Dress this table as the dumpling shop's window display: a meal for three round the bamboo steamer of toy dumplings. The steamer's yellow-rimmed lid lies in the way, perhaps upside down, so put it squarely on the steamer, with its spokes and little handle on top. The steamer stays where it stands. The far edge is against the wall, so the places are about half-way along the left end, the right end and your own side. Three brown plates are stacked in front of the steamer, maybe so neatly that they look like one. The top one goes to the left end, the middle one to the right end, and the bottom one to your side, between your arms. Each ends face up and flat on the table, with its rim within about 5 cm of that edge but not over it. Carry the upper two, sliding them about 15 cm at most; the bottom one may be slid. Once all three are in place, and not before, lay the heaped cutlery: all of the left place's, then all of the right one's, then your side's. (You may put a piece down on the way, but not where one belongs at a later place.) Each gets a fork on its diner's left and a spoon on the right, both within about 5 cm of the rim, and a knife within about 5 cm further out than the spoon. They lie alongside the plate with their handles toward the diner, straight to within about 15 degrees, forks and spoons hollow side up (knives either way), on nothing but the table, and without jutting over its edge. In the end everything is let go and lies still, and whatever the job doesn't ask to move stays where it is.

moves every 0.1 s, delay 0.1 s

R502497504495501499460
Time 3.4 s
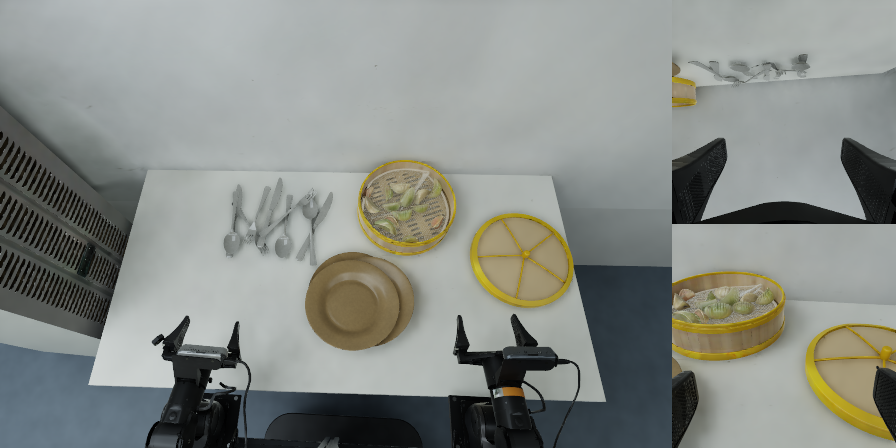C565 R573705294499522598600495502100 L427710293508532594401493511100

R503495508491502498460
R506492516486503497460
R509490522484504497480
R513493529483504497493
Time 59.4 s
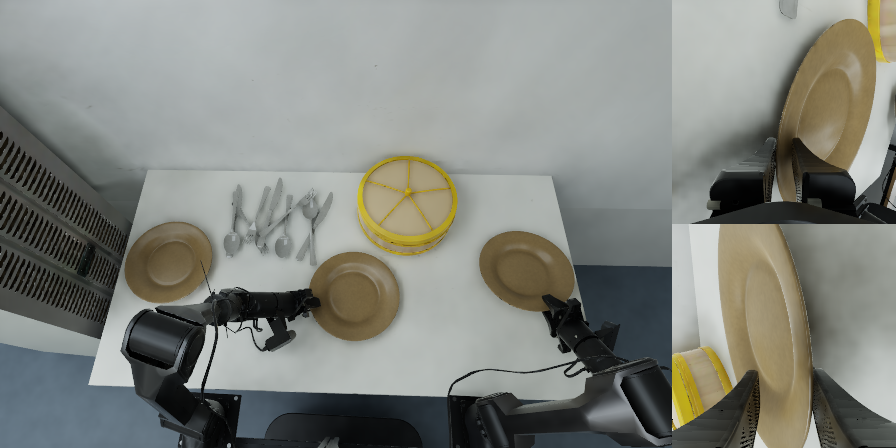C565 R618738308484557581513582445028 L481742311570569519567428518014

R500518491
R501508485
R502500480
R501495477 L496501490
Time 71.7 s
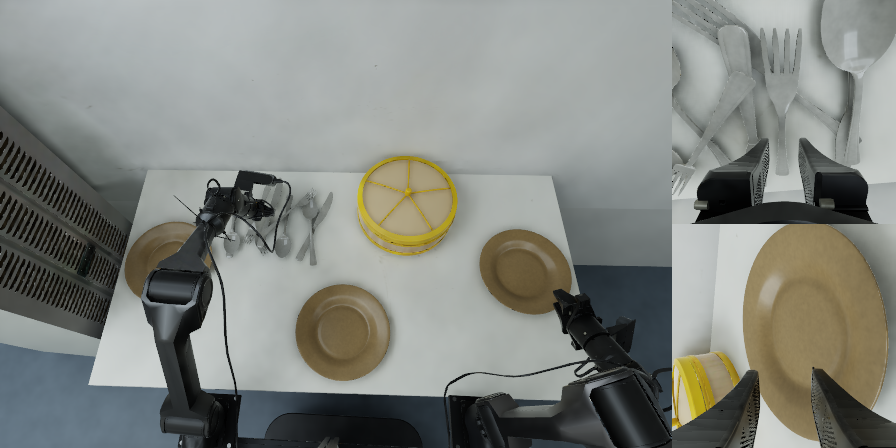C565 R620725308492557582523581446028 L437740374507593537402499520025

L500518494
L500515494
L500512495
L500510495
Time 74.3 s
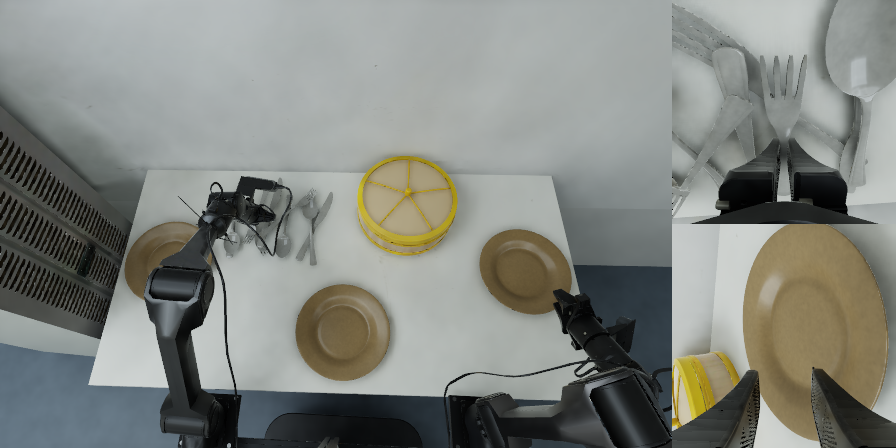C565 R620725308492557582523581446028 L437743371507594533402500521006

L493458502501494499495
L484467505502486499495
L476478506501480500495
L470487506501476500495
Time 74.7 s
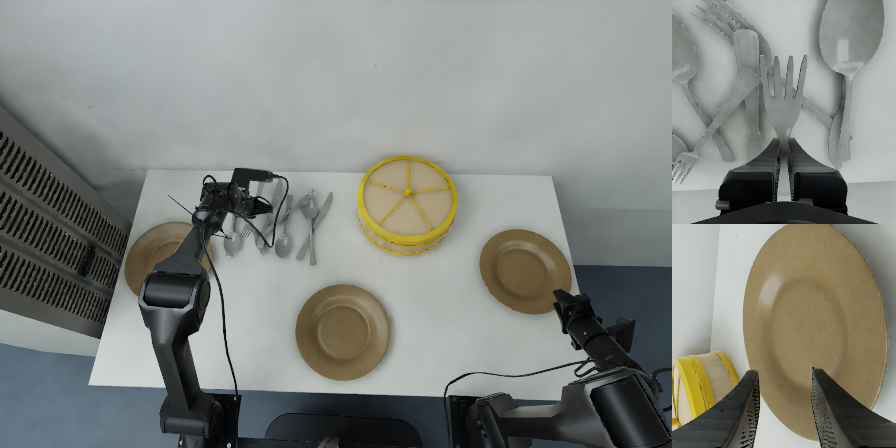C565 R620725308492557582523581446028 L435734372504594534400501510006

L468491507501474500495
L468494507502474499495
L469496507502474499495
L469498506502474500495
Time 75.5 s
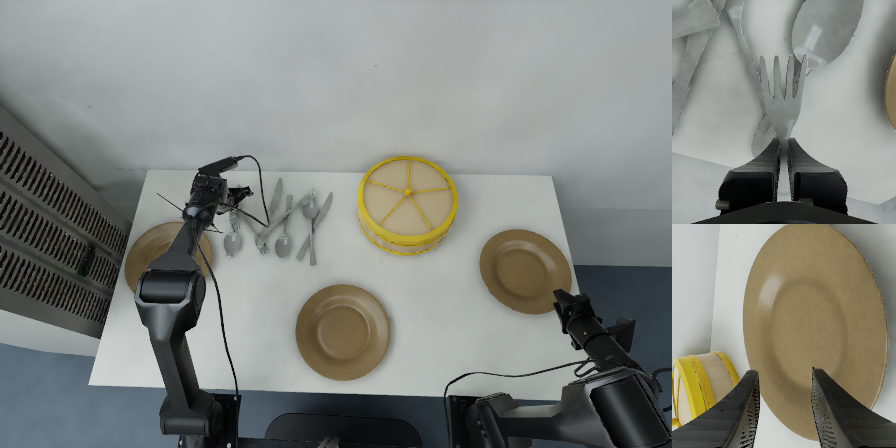C565 R620725308492557582523581446028 L418733375485593534411503455006

L469497504503474500495
L469497503502474500495
L469496502502474500495
L469496500502474500495
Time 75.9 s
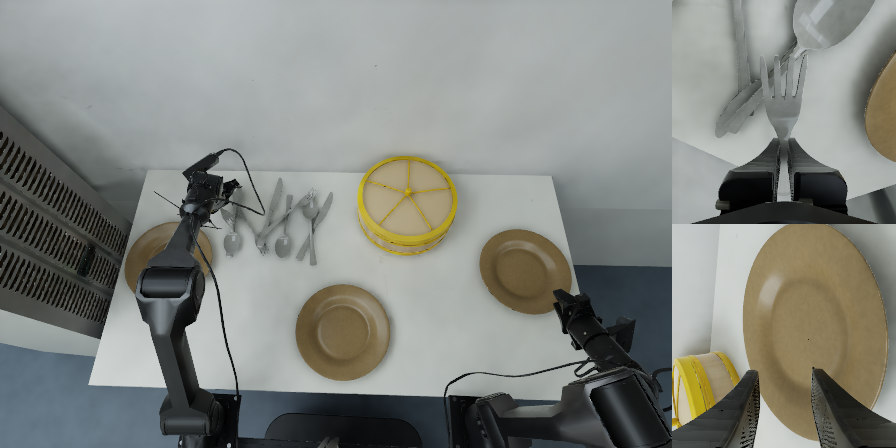C565 R620725308492557582523581446028 L410734376477592530427504432006

L470496499502473500495
L470496499503473500495
L470496498503473501495
L469497498503474501495
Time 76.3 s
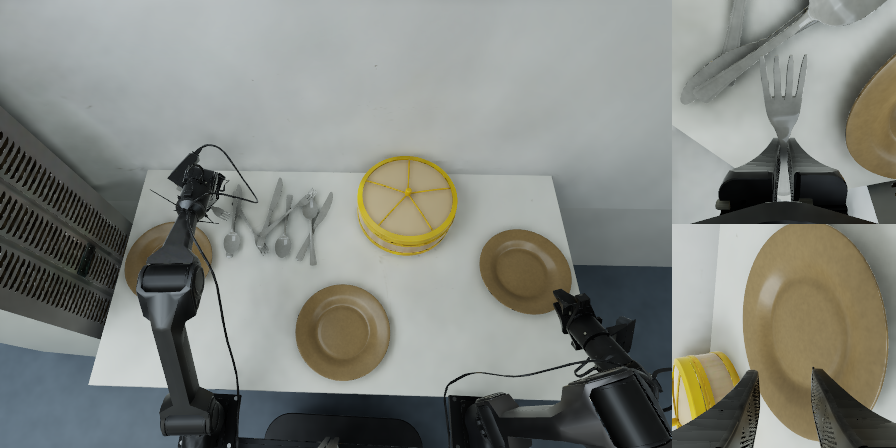C565 R620725308492557582523581446028 L404734376470592525447506416006

L469497497503474501495
L469498496504474501495
L469499496504474502495
L472502496504476502495
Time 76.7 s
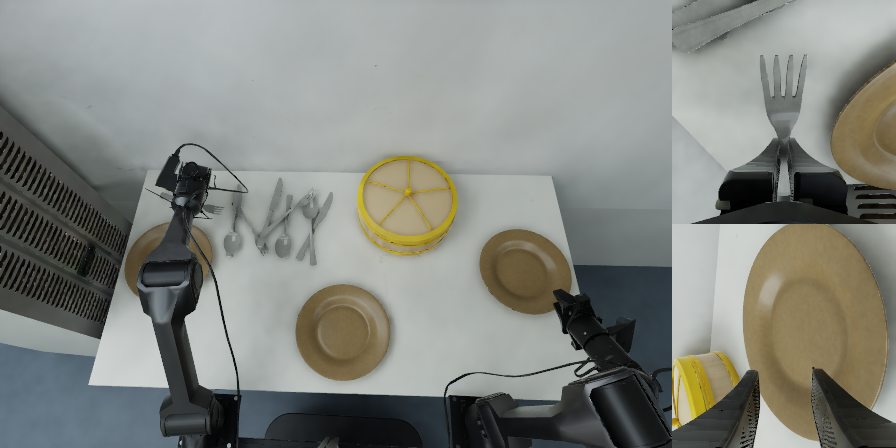C565 R620725308492557582523581446028 L395734376463591519475510404006

L474504496504478502495
L480510497503485502495
L485512498502490502495
L489512500501494502495
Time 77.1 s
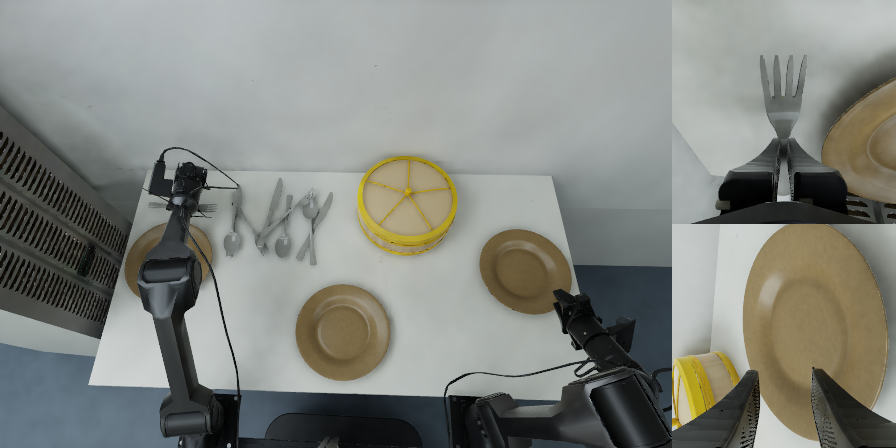C565 R620725308492557582523581446028 L390738375460590514493513401006

L492512499500497502495
L493510500
L494509500
L494508500
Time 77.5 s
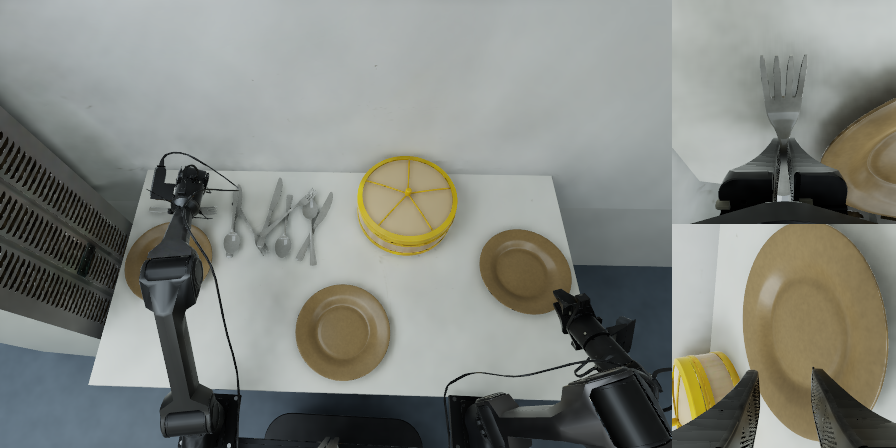C565 R620725308492557582523581446028 L389742375459590514495513401006

L494508499
L494508499
L495506499
L495503499
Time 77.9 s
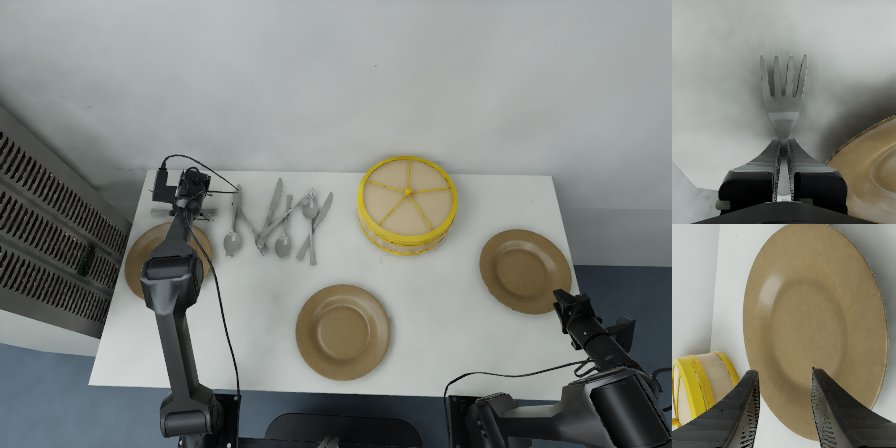C565 R620725308492557582523581446028 L389745375459590514495513401006

L495501499
L495500499
L495500499
L495500499
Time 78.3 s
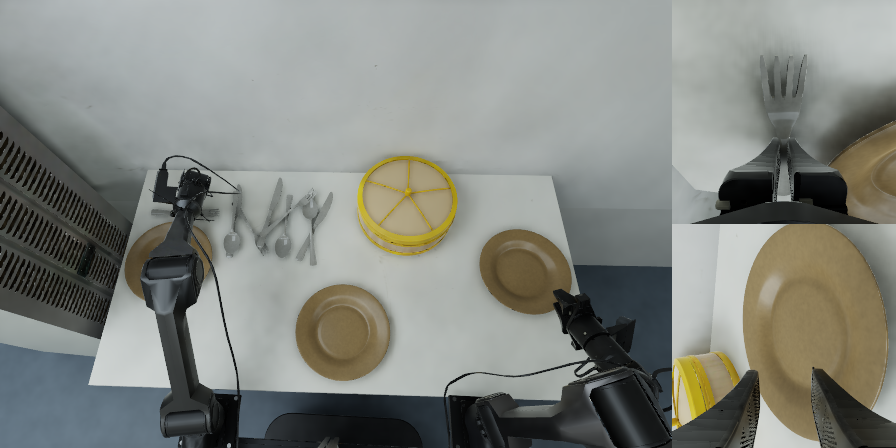C565 R620725308492557582523581446028 L389745375459590514495513401006

L495500499
L496500499
L498500499
L499500500
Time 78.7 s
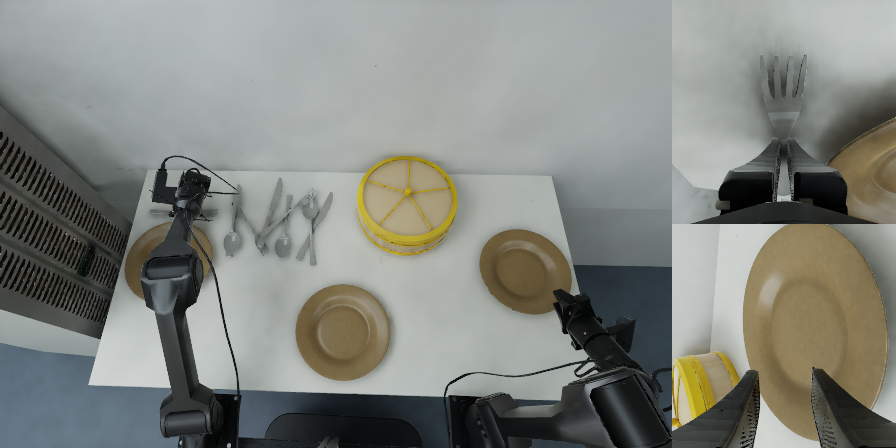C565 R620725308492557582523581446028 L388745375458590513495513401006

hold
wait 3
L500499500501500500520
L500499501501500500520
L500499500500500500514
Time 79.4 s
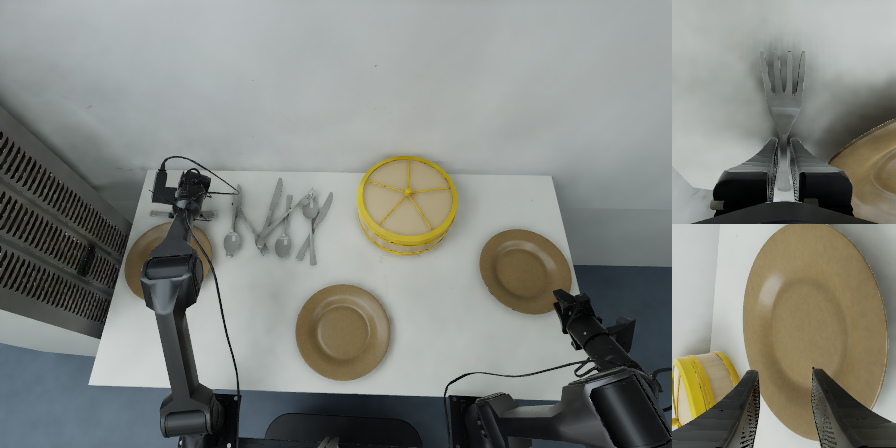C565 R620725308492557582523581446028 L388746375457589514495513401024

hold
hold
hold
L500485500
L500472499
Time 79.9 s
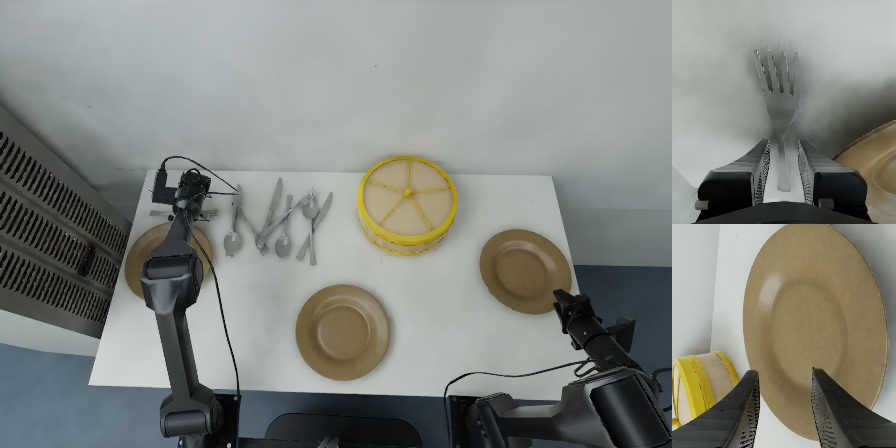C565 R620725308492557582523581446028 L388745375457589514495513401024

L505467499499505499500
L510467499497510498500
L516476499495516498500
L520484499494520498500
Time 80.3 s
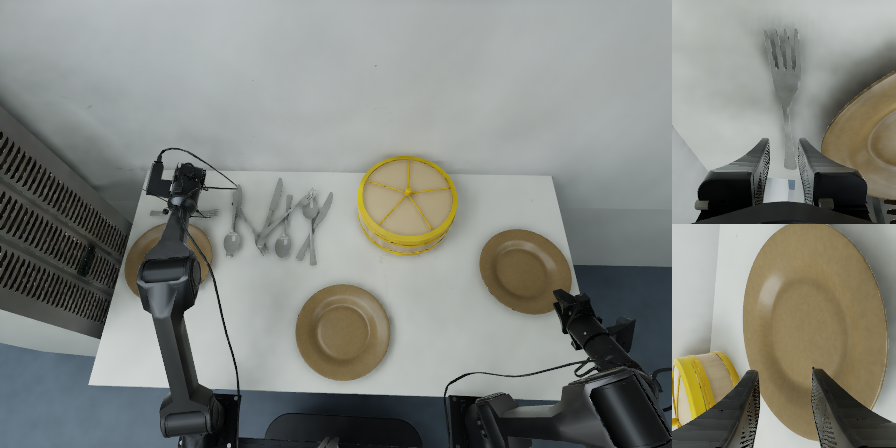C565 R620725308492557582523581446028 L389735375459590515487511401024

L523490499494523498500
L524495498494524498500
L526498498494525498500
L527498500495526497500
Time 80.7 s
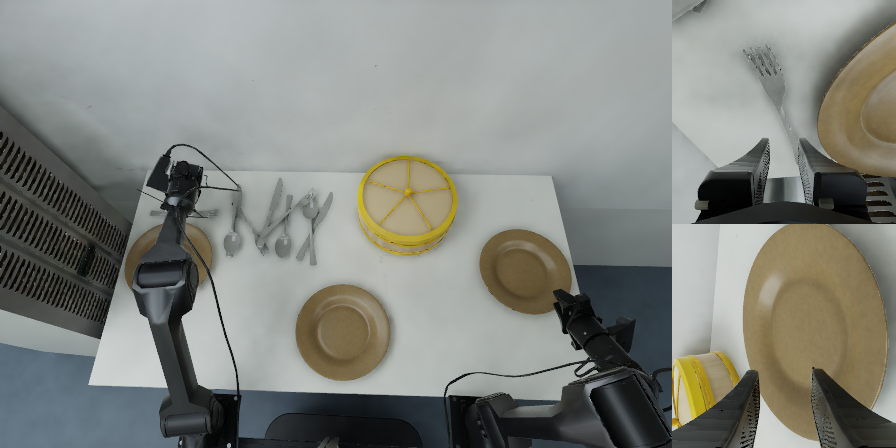C565 R620725308492557582523581446028 L393732373465592517464504407024

L527498500495526497500
L526499500496525498500
L526499499496525498500
L526499498496525498500
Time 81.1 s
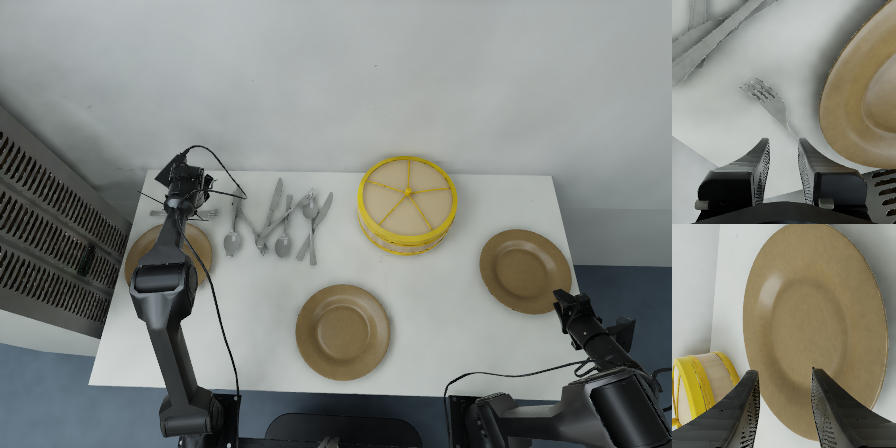C565 R620725308492557582523581446028 L399732372472594520441500419024

L526498497496526497500
L526497497496525497500
L527496496496525497500
L527495495495525498500
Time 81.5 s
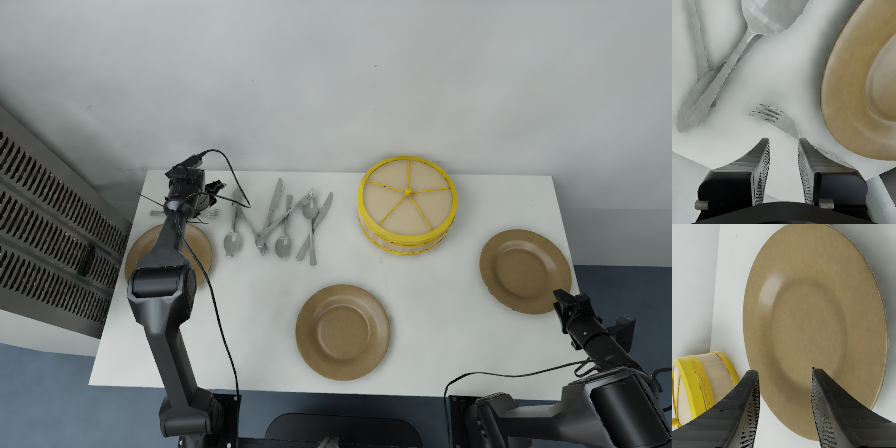C565 R620725308492557582523581446028 L405731371480596521422498438024

L527495494495526498500
L527495492495525498500
L527496491495525497500
L527496490495525497500
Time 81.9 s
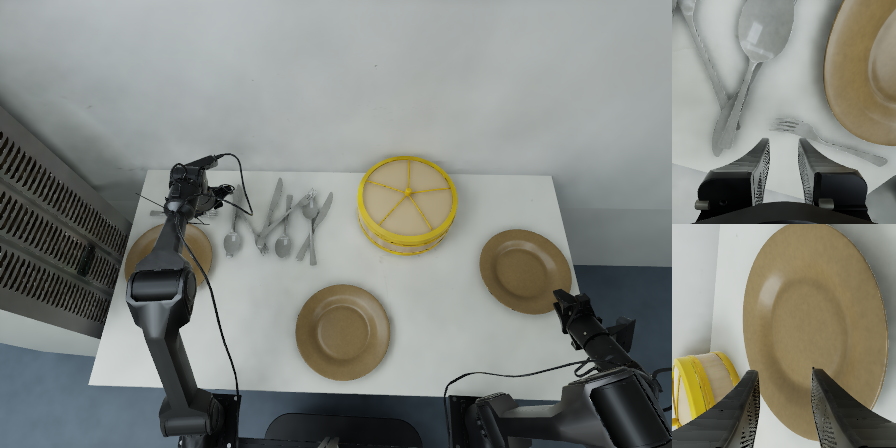C565 R620725308492557582523581446028 L411729369488597521408497461024

L528498490495525497500
L528500491496525497500
L522501493497518498500
L516505495498512498500
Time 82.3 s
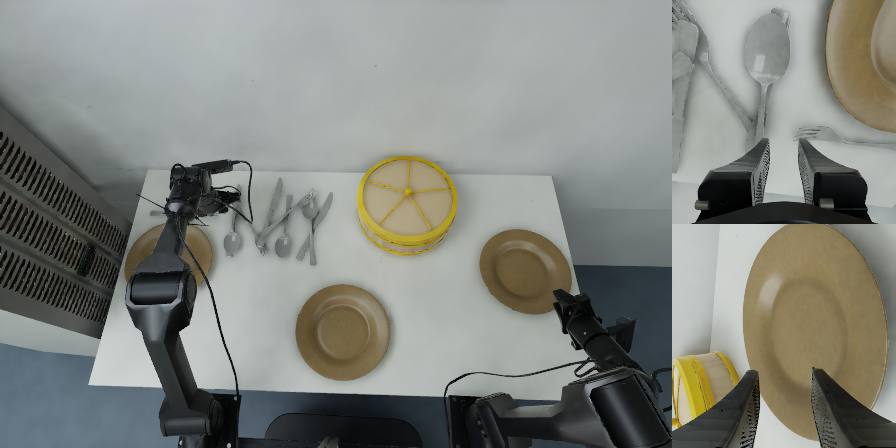C565 R620725308492557582523581446028 L417728367495598520401498487024

L512508496499507498500
L511510497499505498500
L511509499500504498500
L510508501501504499500
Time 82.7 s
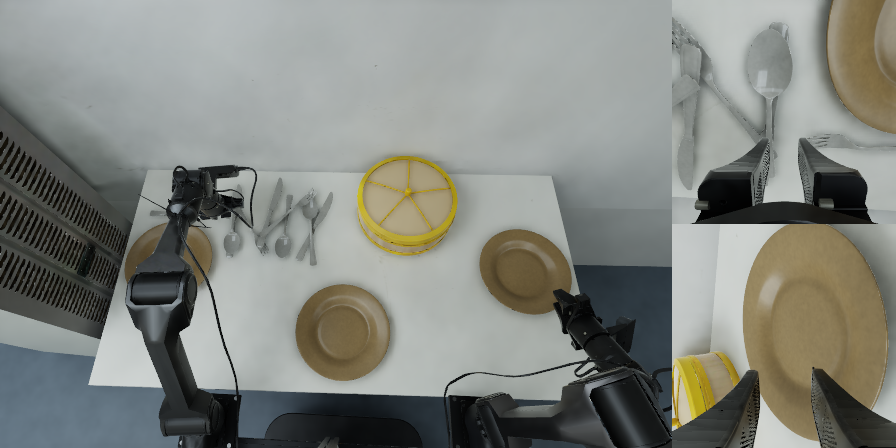C565 R620725308492557582523581446028 L418731366497598518400498491024

L510510501500504499500
L510511501500505498500
L510508501500504498500
L509507500
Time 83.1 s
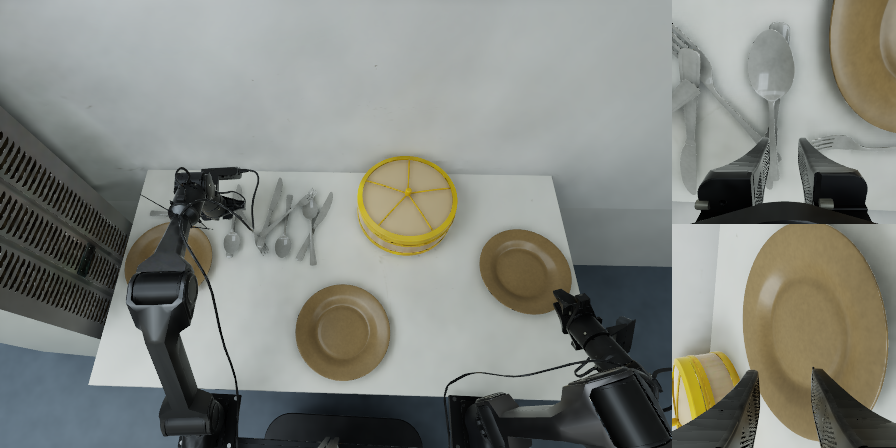C565 R620725308492557582523581446028 L419732366498598518400499495024

L508506500
L507505500
L507505501
L507505500
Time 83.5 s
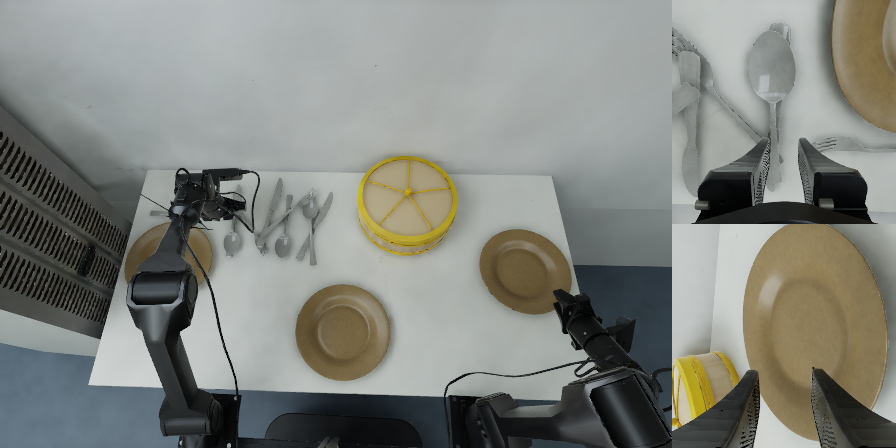C565 R620725308492557582523581446028 L419733366498598518400499495024

L506504500
L505502500
L502501500
hold
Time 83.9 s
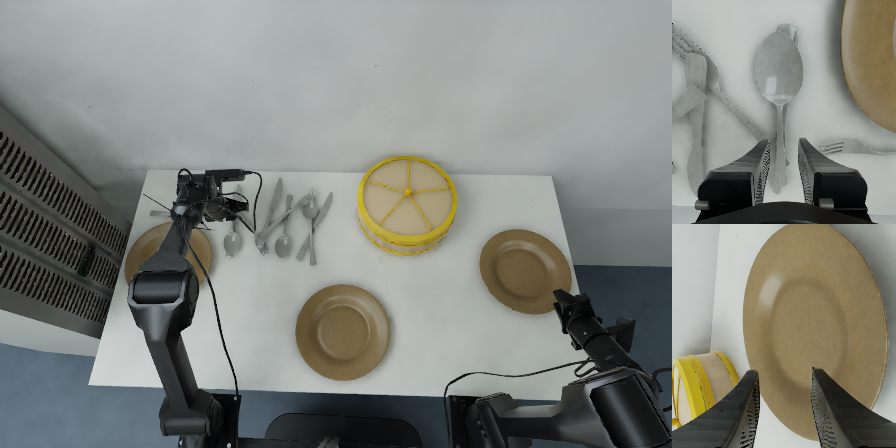C565 R620725308492557582523581446028 L421734366499598518400500496024

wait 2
L501507500
L501513499500498500500
L501512499
L501512500
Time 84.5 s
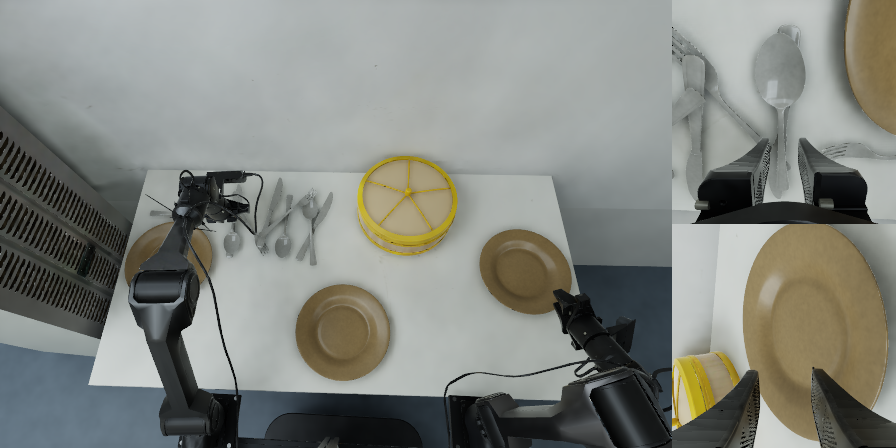C565 R620725308492557582523581446028 L421737366499598518400500496024

L501511501
L500511501
L500508500
L500507500
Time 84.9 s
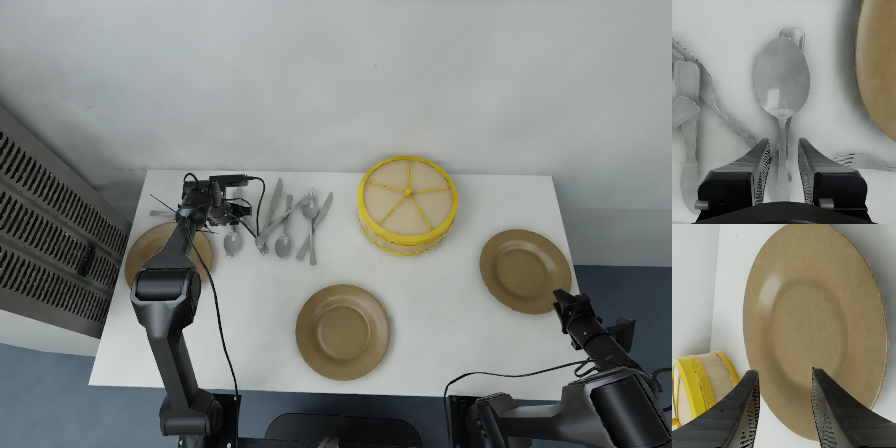C565 R620725308492557582523581446028 L421740366499598518400500496024

L500507501
L500508501
L500509500
L500508500
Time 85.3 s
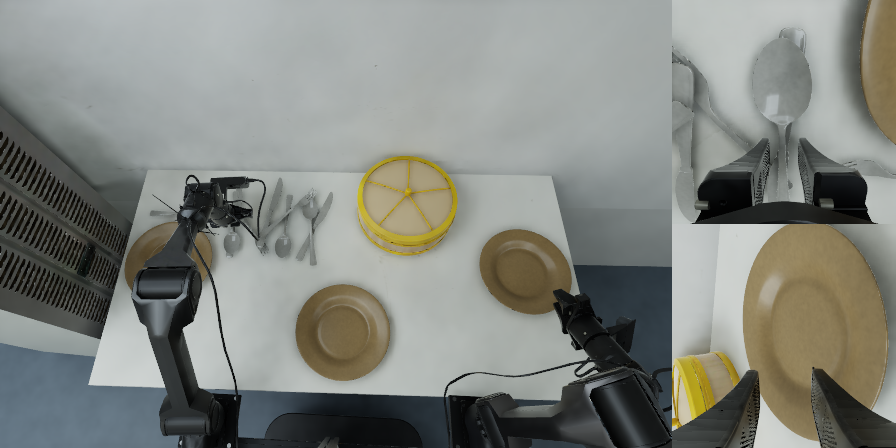C565 R620725308492557582523581446028 L421743366499598518400500496024

L500504500
hold
hold
hold
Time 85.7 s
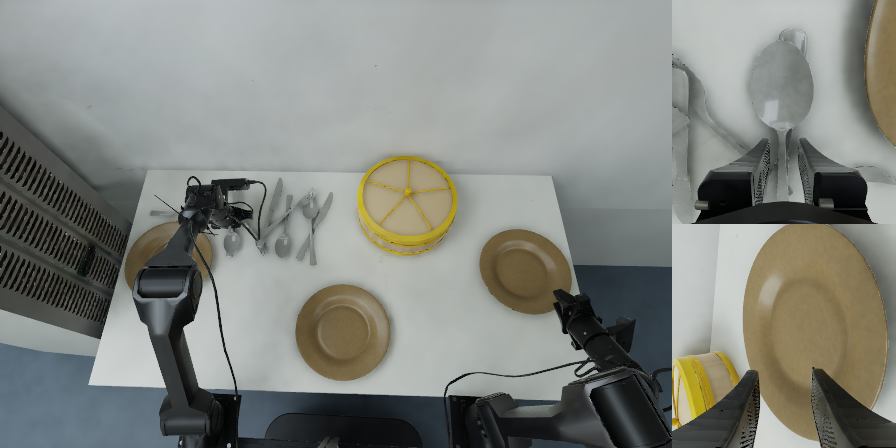C565 R620725308492557582523581446028 L421744366499598518400500496024

L500500500500499500476
L500500500500499500476
L500500500500500500489
L499500500500500500495
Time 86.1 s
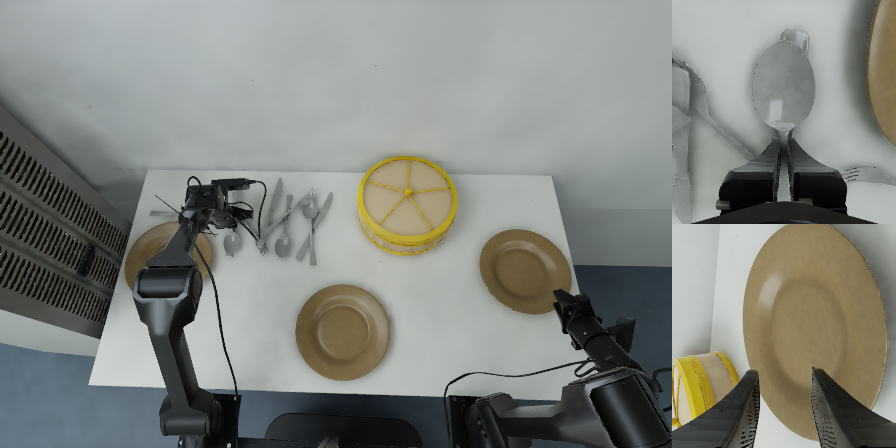C565 R620725308492557582523581446028 L421744366499598518400500495005

L499500500500500500495
L499500500500500500495
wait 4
L500486499
L500473499
L500461499
L500451500
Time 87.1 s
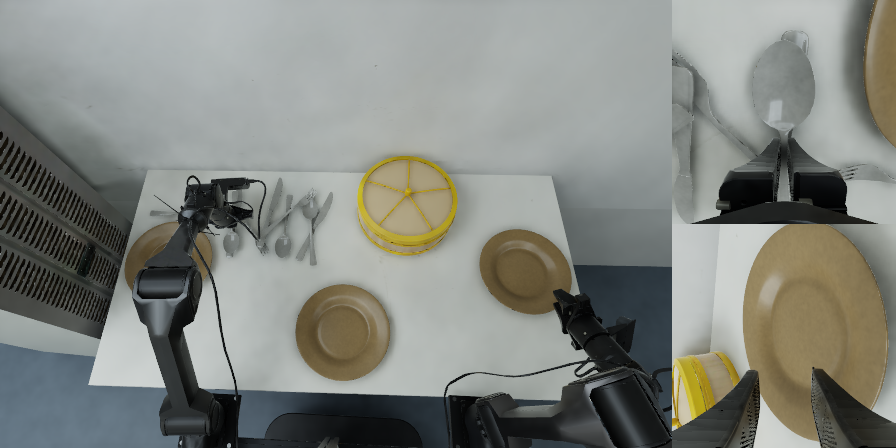C565 R620725308492557582523581446028 L421740365499599517400500495005

L500462501
L500476501
L500487501
L500491501
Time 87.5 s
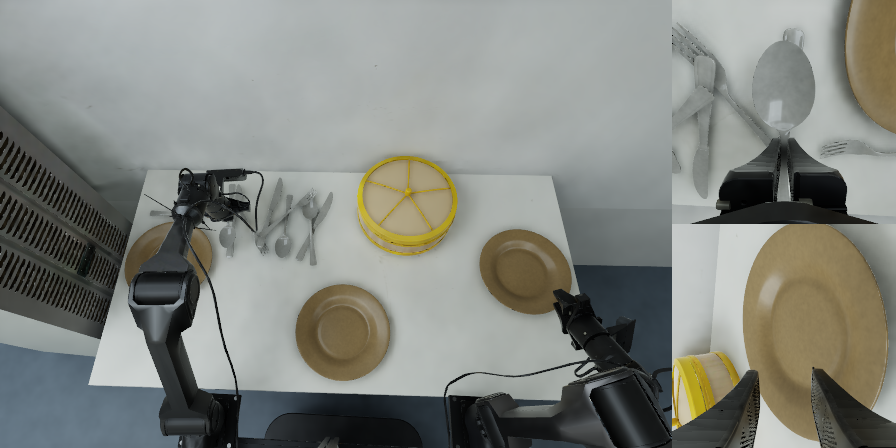C565 R620725308492557582523581446028 L422733365500599517400500495005

L500491502
L500491502
L500492502
L500494501
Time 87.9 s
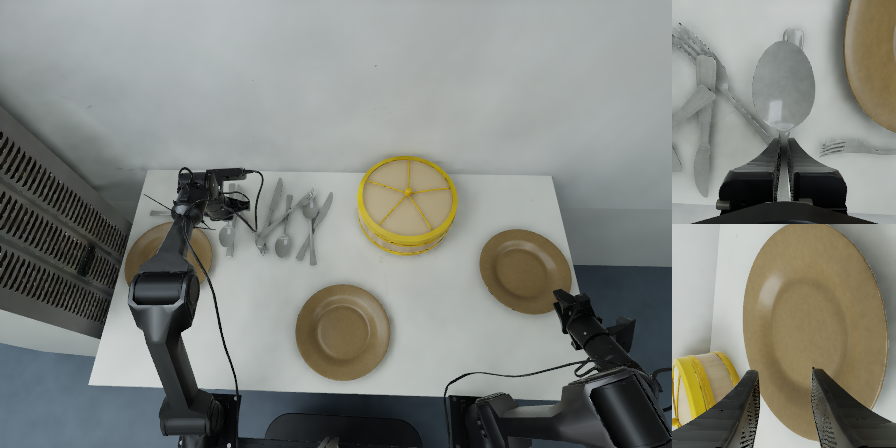C565 R620725308492557582523581446028 L422731365500598518400500495005

L500497500
hold
hold
hold
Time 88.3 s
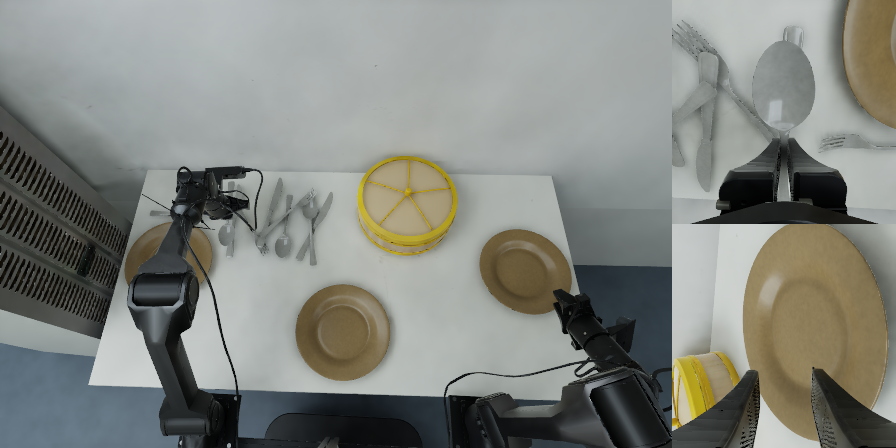C565 R620725308492557582523581446028 L422730366500598518400500495005

hold
L494500493499495500495
L488500486499489500495
L482501476499483499495
L476503470499478499495
L474505468500476499495
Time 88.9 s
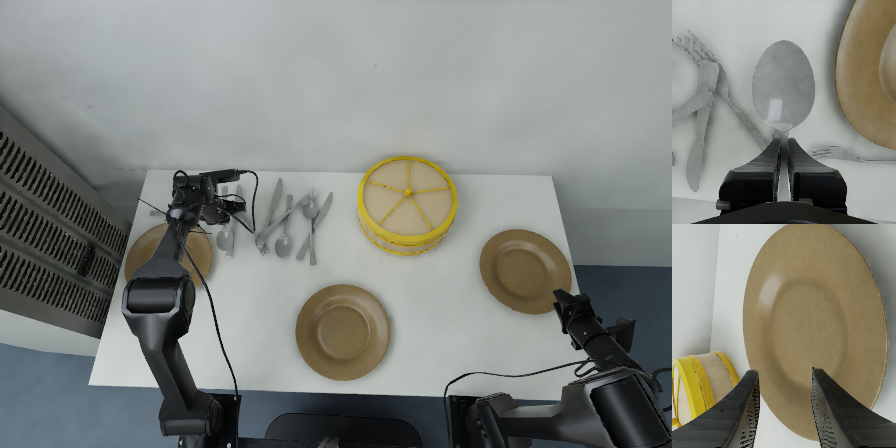C565 R620725308492557582523581446028 L418729359498599516402501480005

L475506467500475499495
L476508466500475499495
L477509465500475499495
L476509464501475499495
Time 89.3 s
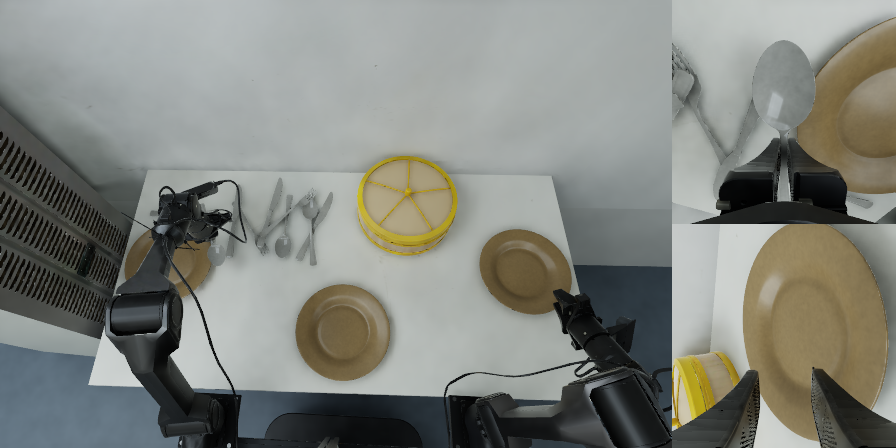C565 R620725308492557582523581446028 L411730347494599514411501454005

L476510463501475500495
L476509464501475500495
L476508464501475500495
L475506463501475500495
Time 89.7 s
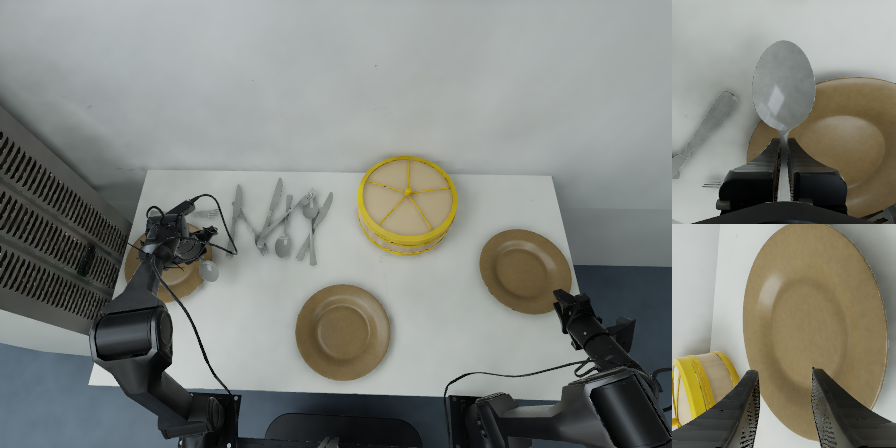C565 R620725308492557582523581446028 L404732335490599512428501431005

L475505463501475500495
L476505463501475500495
L476504462501475500495
L477504462501475500495
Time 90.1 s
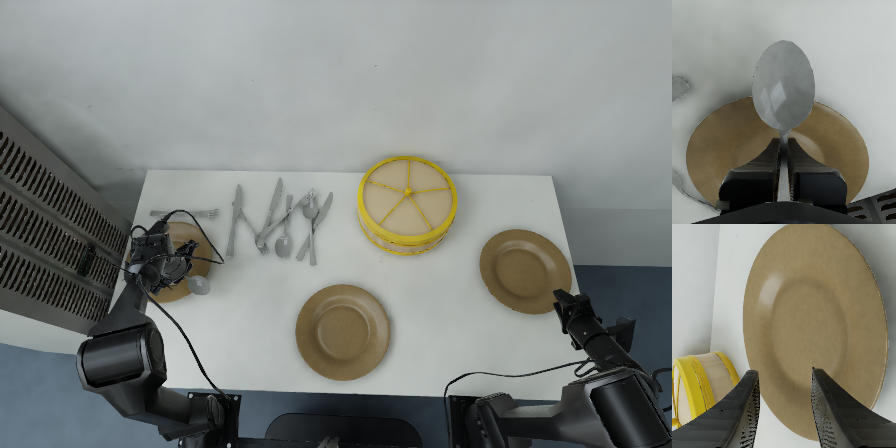C565 R620725308492557582523581446028 L397732322486599510450502413005

L478504462501475500495
L480506462501475500495
L481507462500476500495
L483510465500478500495
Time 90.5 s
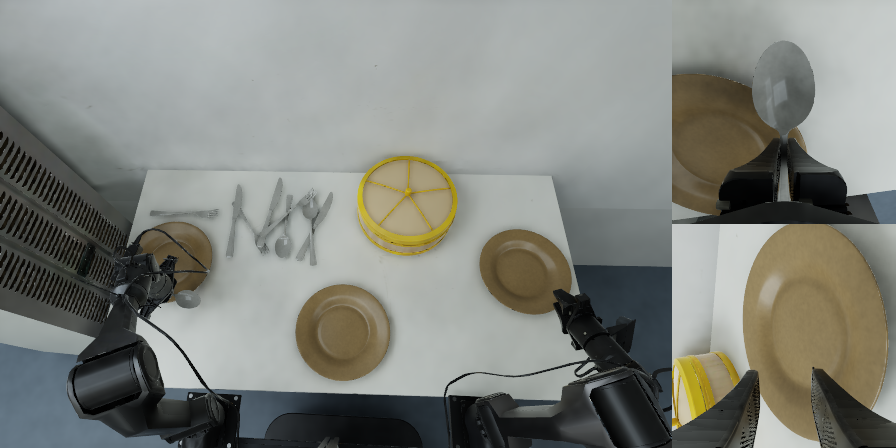C565 R620725308492557582523581446028 L390732310483598507477503403005

L486512469500481500495
L491510481500488500495
L495515489500493501495
L497519494500497501495
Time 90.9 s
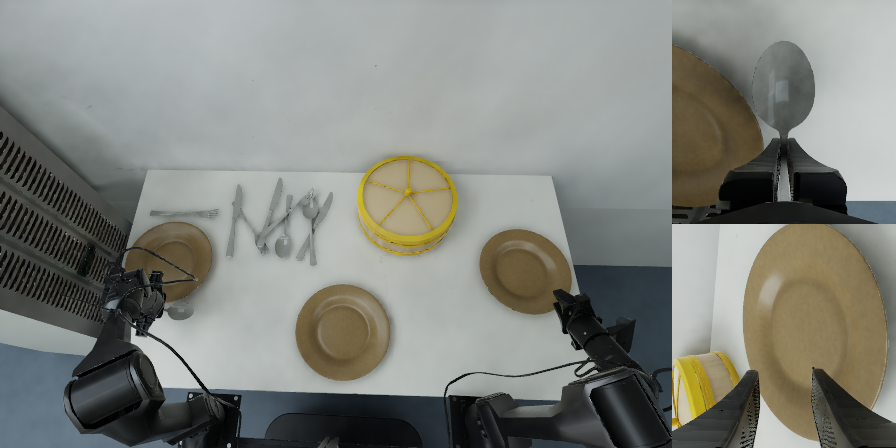C565 R620725308492557582523581446028 L387735303482598504493503400005

L497521495500498500495
L498518495
L499516496
L500516496
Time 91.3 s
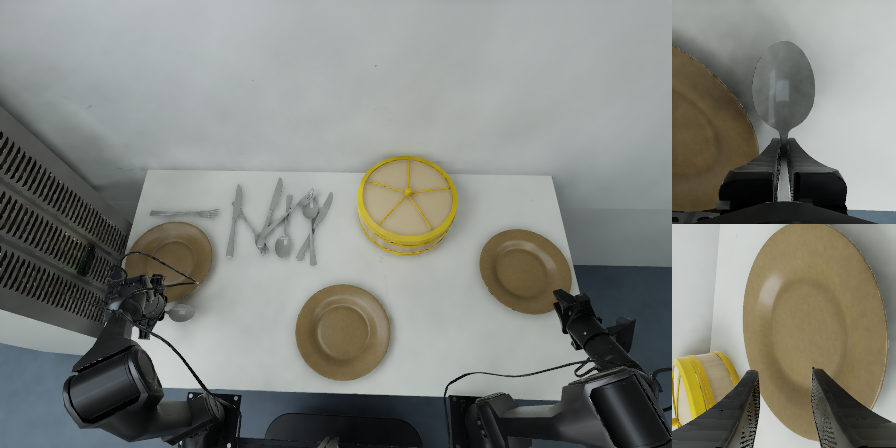C565 R620725308492557582523581446028 L386739303481598506495505400005

L500516496
L500516496
L501516496
L501516495
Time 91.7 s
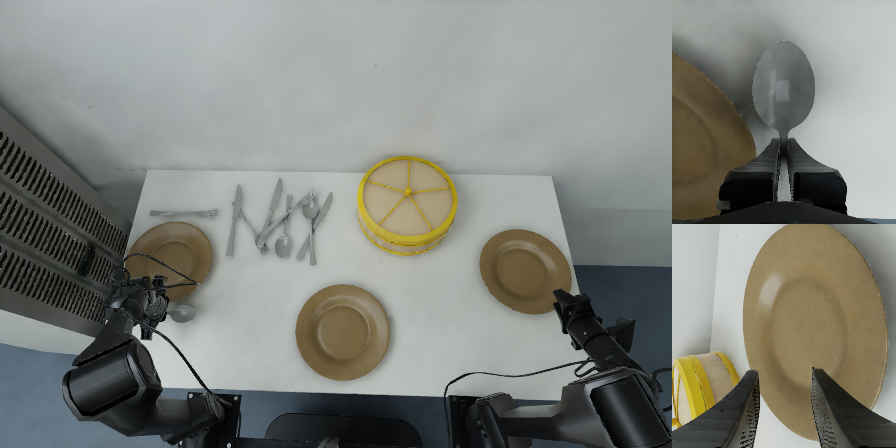C565 R620725308492557582523581446028 L386742303481598506495505400005

L501514495
L501511496
L501508496
L501507495
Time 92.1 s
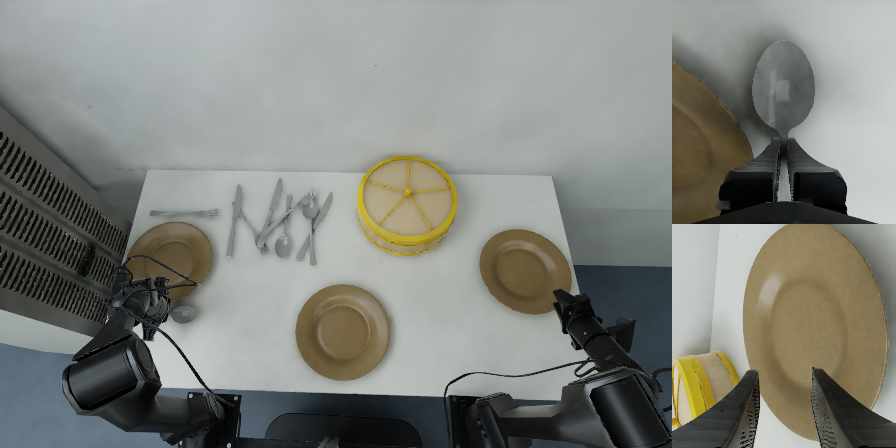C565 R620725308492557582523581446028 L386743303481598506495505400005

L501507495
L501507495
L501506496
L500503497
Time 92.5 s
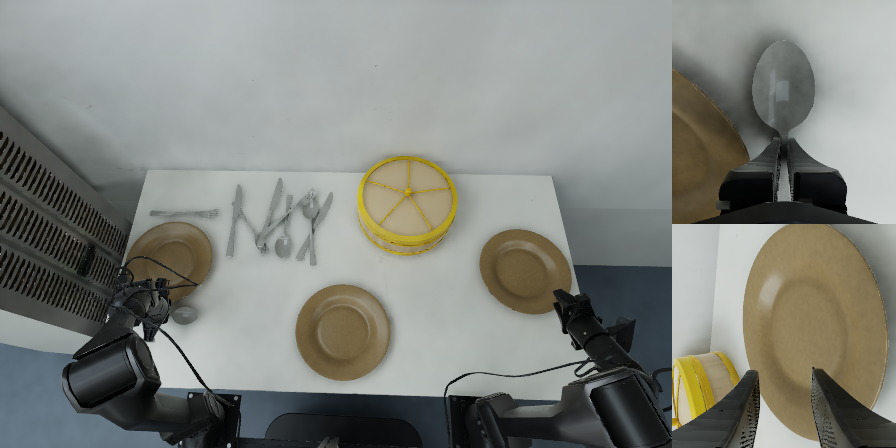C565 R620725308492557582523581446028 L386745303482598504495504400005

L500502499
hold
hold
hold
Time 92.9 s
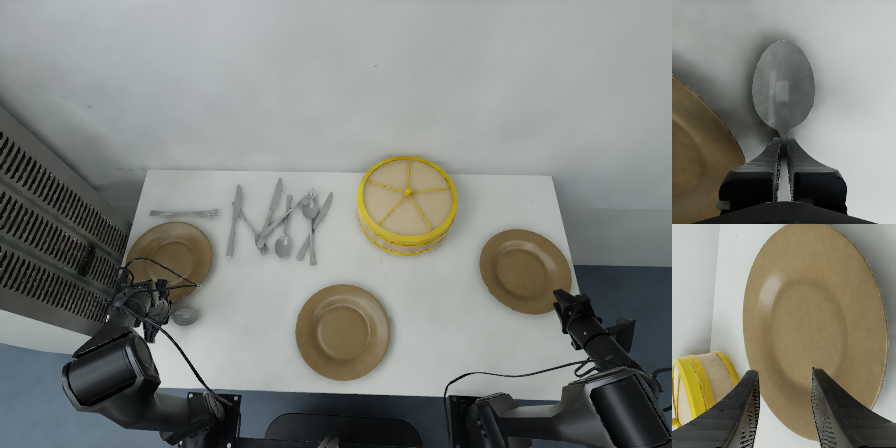C565 R620725308492557582523581446028 L386745302482598504495503400005

hold
L500500500500500500521
L500500500500500500521
L500500500500500500515
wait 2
